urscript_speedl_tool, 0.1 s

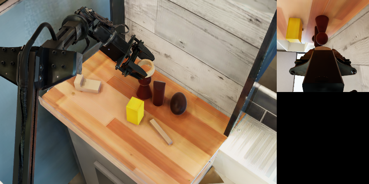R 12 575 483, 74 62 -27, 35 -1 94, 41. Camera 672, 0 81 58, 100 0 0

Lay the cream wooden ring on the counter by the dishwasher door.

speedl(in_tool([-0.064, -0.032, -0.009, -0.10, 0.04, 0.14]), a=5)
rq_move(255)
